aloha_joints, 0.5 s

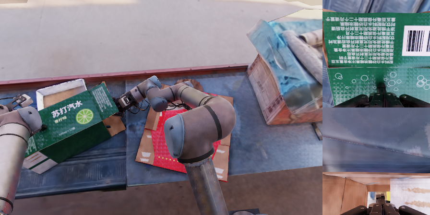R joints 107 -35 77 -118 -18 -105, 567 269 48, -35 89 -30, -93 -37 -1, 0. L joints 107 -88 113 -118 -110 82, 450 491 193, 15 -32 -94, 91 42 0, 1. Camera 60 25 995, 48 -4 -87, -8 -100 0
[1.866, -1.543, 1.968, -2.051, -1.913, 1.428, 0.01, 1.875, -0.612, 1.351, -2.060, -0.320, -1.827, 0.00]

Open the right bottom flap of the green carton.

[1.866, -1.543, 1.968, -2.051, -1.913, 1.428, 0.00, 1.893, -0.600, 1.349, -2.112, -0.315, -1.779, 0.00]
